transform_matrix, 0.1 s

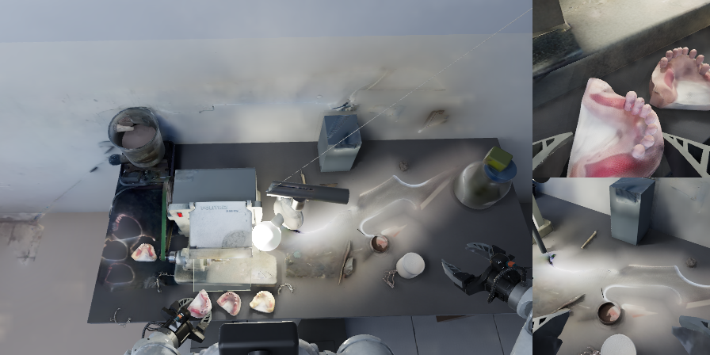R 260 -504 298, 69 41 -59, 50 -87 -1, 79. L 184 192 23, 59 -41 -70, -57 -82 0, 62. Camera 32 -14 1251, 44 -1 -90, -2 -100 0
right matrix: 0.520 0.498 0.694 0.260 0.286 -0.867 0.408 -0.504 0.805 -0.013 -0.593 0.298; gripper: 0.079
left matrix: 0.570 -0.569 0.592 0.184 -0.399 -0.822 -0.406 0.192 0.718 -0.004 -0.696 0.023; gripper: 0.062

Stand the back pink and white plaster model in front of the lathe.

left matrix: 0.571 -0.569 0.593 0.184 -0.398 -0.823 -0.406 0.192 0.718 -0.004 -0.696 0.011; gripper: 0.020
